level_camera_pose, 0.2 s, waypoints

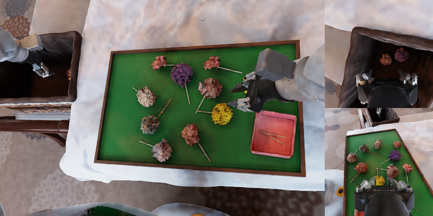R -27 695 244, -58 79 19, 32 1 95, 32. L -713 868 515, -12 96 25, 24 27 -93, 82. Camera 914, -27 91 31, 96 28 0
R493674311442579519532501595032 L322717379488596525524527407082

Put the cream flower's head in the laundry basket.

R483665317438576519531501595033 L323707377490597521513522403094
